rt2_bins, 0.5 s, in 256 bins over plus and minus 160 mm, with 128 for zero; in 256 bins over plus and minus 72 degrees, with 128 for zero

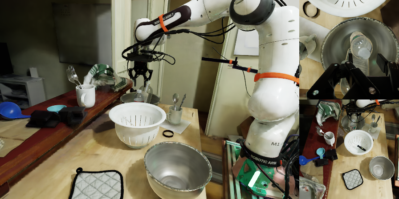R 603 -154 232, -2 1 -100, 97 25 -2, 54. Camera 218 638 477, 35 -87 -35, -92 -40 6

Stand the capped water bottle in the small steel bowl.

0 128 128 118 128 128 128 98
